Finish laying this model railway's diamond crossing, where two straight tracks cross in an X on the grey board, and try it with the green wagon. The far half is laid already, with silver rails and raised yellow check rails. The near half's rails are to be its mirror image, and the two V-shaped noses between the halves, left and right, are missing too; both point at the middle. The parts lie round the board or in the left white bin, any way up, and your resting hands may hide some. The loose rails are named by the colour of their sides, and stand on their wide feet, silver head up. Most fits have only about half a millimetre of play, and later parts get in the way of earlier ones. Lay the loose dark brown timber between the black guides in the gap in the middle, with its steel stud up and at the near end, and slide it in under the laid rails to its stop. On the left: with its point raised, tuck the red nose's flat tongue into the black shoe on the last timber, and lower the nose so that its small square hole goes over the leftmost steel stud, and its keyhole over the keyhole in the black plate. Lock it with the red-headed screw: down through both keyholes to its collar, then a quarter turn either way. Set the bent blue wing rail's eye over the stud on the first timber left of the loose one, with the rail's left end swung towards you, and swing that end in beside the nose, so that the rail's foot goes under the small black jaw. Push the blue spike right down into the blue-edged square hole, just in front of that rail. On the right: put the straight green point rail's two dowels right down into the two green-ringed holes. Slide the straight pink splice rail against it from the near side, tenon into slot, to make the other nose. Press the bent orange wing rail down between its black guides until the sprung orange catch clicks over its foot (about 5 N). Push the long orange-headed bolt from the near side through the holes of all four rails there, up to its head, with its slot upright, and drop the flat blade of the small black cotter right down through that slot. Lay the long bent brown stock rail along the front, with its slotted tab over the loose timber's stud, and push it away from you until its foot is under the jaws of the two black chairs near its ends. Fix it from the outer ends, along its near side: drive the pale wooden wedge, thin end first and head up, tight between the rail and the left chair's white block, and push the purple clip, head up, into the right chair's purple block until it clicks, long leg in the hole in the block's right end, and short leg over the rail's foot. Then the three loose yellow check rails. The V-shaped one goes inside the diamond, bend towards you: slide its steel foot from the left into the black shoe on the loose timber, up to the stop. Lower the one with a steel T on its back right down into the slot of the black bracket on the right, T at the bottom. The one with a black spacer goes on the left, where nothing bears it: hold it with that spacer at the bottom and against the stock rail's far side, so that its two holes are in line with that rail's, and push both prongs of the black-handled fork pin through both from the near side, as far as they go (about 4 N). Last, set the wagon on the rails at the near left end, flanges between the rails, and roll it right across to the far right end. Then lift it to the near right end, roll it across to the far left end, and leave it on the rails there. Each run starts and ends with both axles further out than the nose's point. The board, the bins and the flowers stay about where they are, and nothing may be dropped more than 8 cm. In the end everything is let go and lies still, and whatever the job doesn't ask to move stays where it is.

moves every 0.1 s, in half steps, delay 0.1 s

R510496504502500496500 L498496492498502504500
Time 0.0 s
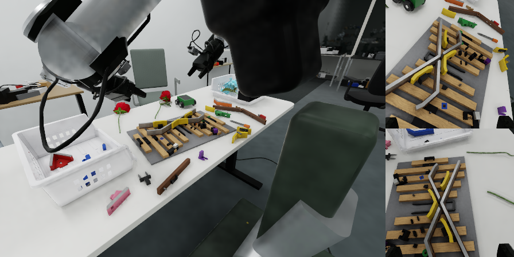C529 R500553479438564454445506583092e594504477 L443559415560558555579466449092e446507333

R522494507506502492500 L496494484496502508500
R528494511508502490500 L494494480494502510500
R522496509506500494500 L494496484496502506500
R522494509504500494500 L494494484496502506500e504502492
R526494509506502492500 L493492478494504508500e506500488
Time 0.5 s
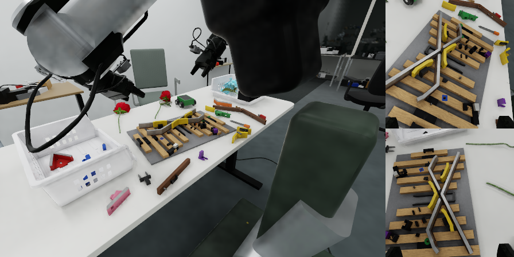C529 R504552481442569457446506584092e598501478 L442557411557564551580469449092e445505330

R528492511506502492500 L496490480496504510500
R530492511506502492500e516492498 L493490478496504510500
R530492511506502492500e516492498 L493490476494502510500
R528494509506502492500 L491492476494502510500
R518498508504500494500 L494496484496502506500
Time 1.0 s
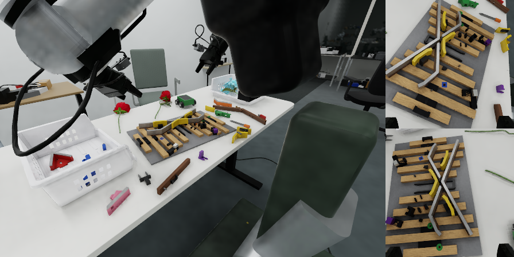C529 R511550484446575462448505585092e602498478 L441555406553570547581474448092e445503326

R518496508504500494500 L494494484496502506500
R524492509506502492500 L496492480494504508500
R530492511506502492500 L493490476494504510500e504496484
R530494511506500492500 L491490474494504510500e506496484
R530494511506500492500 L493490478496502510500
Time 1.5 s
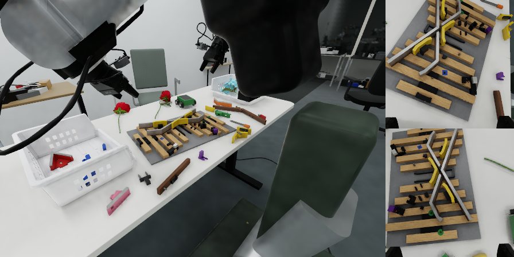C529 R517548486450580466449505586092e605494479 L439553401549576542581477446092e445500322

R528492511506502492500 L493490476494502510500
R520496508504502494500 L496494484496502506500
R520496508504500494500 L496494482496502506500
R524494509504500492500 L493492478494504508500
R528492511506502492500 L491490474494504510500
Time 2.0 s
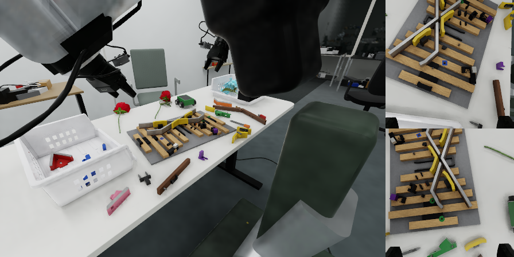C529 R522547488455584469450505586092e608490480 L438551396545581538581481445092e445498319

R528492509506502492500 L491490476494504510500
R530492509506502492500 L493492474494504510500
R530492511506502492500 L493490474494504510500
R520496508504500494500 L496494482496502506500
R520496508504500494500 L494494482496502506500
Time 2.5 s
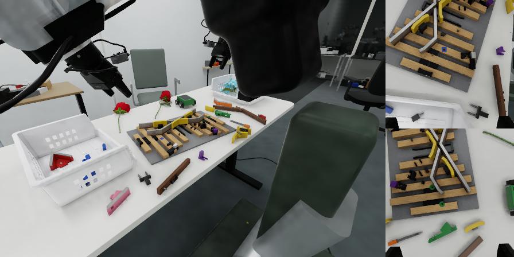C529 R529545491459588474452504587092e612485480 L436548391539586533581485443092e444493315

R524494509504500494500 L493492478494502510500
R528492511506502492500 L493490476494502510500
R530492509506502492500 L493490476494504510500
R530492509506500492500 L491490474494504510500
R530494509504502490500 L491490474494504510500
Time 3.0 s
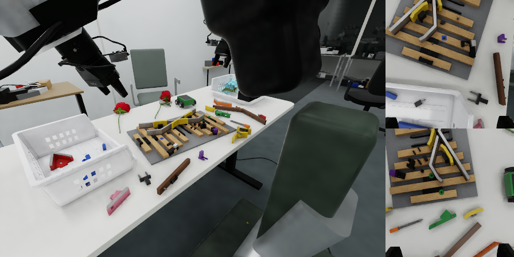C529 R535543493464591478453503588092e615481480 L435546386533590529581489442092e444489311

R520496506504502494500 L496494482496502506500
R520494506504500494500 L496494484496502506500
R524494509504500492500e508492496 L493492478494504508500
R528492511506502492500e510490496 L493490476494504510500
R526492509506502494500 L493490476494502510500
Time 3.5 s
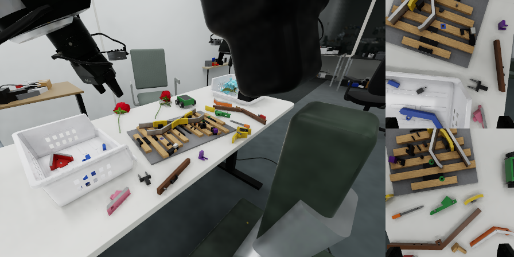C529 R541541495470594482454502589092e617477479 L433544381527593524579493440092e445485308

R526494507504502492500 L493492478494502508500
R524496507504502492500 L496494480494504508500
R520496508504500494500 L496494482496504508500
R512498504 L498496490
R512496502504500496500 L498496490496500504500
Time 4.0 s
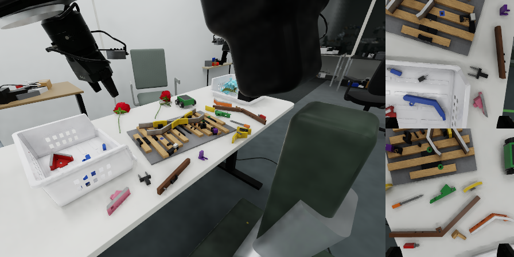C529 R546540497474596486455502589092e619474478 L432542376521596520578496438092e445482305

R514496504504500494500 L496494488496502504500
R516496506502500494500 L496494486496502506500
R514496506502502496500 L496496488498502506500
R514496506504502496500 L498496490
R512498504 L498496490498502504500
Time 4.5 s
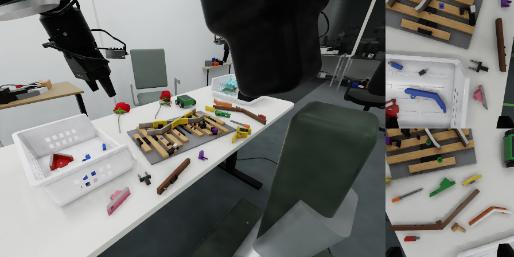C529 R549539498478597488456501590092e620472478 L431541374517597518578498437092e446480304

R512498502502500496500 L498496492
R510498502 L498498492496502504500
R508498502502500496500 L498498492
R510498504 L498498492
R510498504502500496500 L498498492498500502500
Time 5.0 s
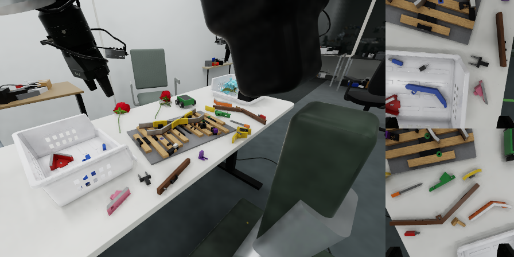C529 R551538499480597490456500590092e620471478 L431540372515598516577499436092e446479303

R510498502 L500496492496500504500
R508498502502500496500 L498496492
R508498502 L498498492498502502500
R508498502502500498500 L498498492498502504500
R508498504502500498500 L498496492
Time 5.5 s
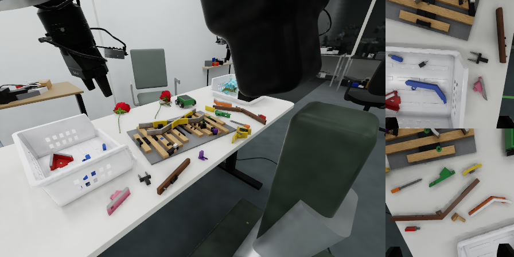C529 R553538500482598491457500590092e621470478 L430539370513598515577500436092e447478302

R510498502502500496500 L498496492498502502500
R508498502 L498498494e498484498
R504498500 Le498484498
hold
hold
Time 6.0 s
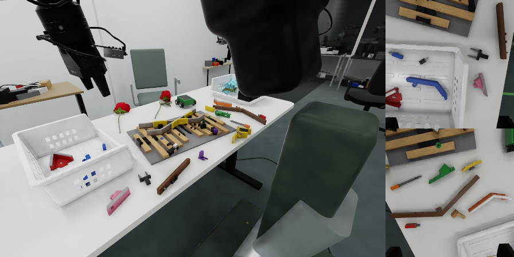C529 R554537500484598492457500590092e621469477 L430538369511598514576500435092e447476301

hold
hold
L510510500498500502460
L518518500498498502460
L520522498498498500460
L518520498498498500469
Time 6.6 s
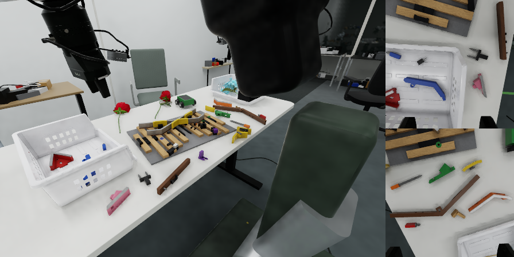C529 R555537500484598492457500590092e621469477 L432541369510599513577500436053e447476301

L518520500500498500481
L520522500500498500493
L522522499
L522522499498498500500
L520522500e502500500
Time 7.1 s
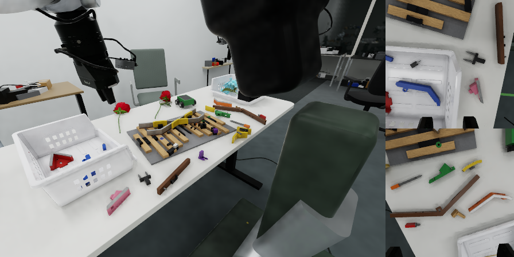C529 R555537500484598492457500590092e621469477 L437546369509599512578500437029e449478300

L520522500e502502500
L520522496498498502500
L516516498
L516516500
L518520502498498500500
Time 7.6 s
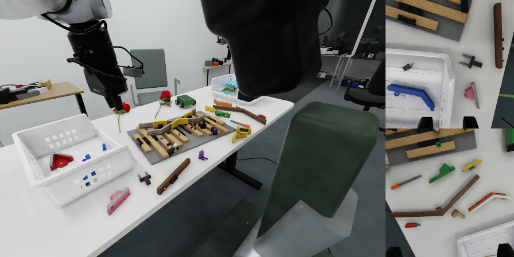C529 R555537500484598492457500590092e621469477 L441551368508599511579500438029e450480300

L522522499
L520520502
L520522502498498500500
L522522501
L520520502
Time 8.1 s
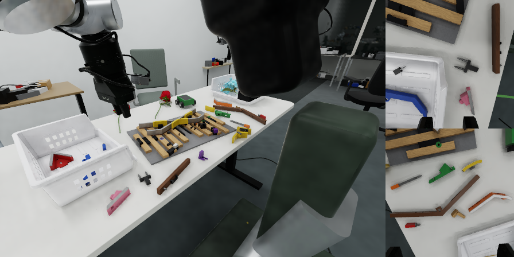C529 R555537500484598492457500590092e621469477 L446557368508599509580499439029e451483300

L514514500
L516516502500498502500
L518520500
L524522499
L520522500498498500500
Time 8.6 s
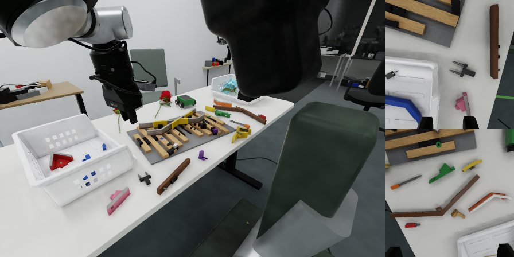C529 R555537500484598492457500590092e621469477 L450561368507599508580500440029e453487300

L522522499
L520520502
L522520501500498500500
L516516502
L516516502
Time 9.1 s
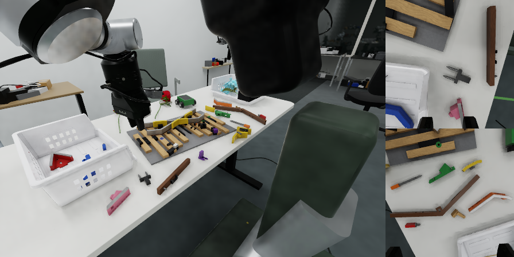C529 R555537500484598492457500590092e621469477 L455567367506600507581499441029e455491300

L518518502498498500500
L522522499
L520522502500498502500
L520522502
L524522499498498498500
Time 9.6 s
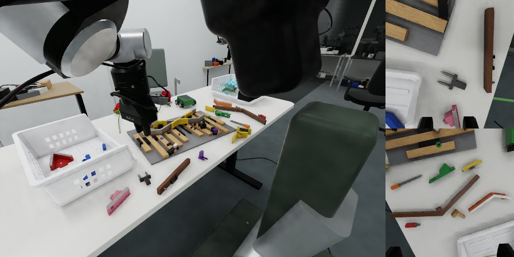C529 R555537500484598492457500590092e621469477 L459572367505600506581500442029e458496301

L522522499
L514516502
L514516502500498502500
L516518502
L522522499498498500500
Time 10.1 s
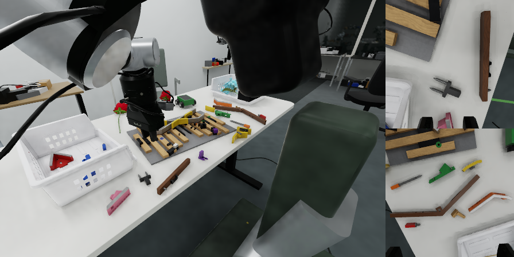C529 R555537500484598492457500590092e621469477 L464577367504600505582500443029e461500302

L522522499
L522522499
L520522500498498500500
L520522500
L516516502
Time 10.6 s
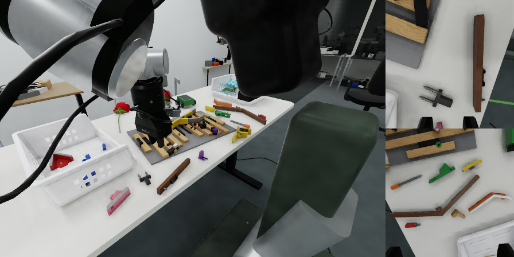C529 R555537500484598492457500590092e621469477 L469582367504600504583499444029e465504302

L514516502500498500500
L518520500
L522522499498496500500
L522522499
L520522500
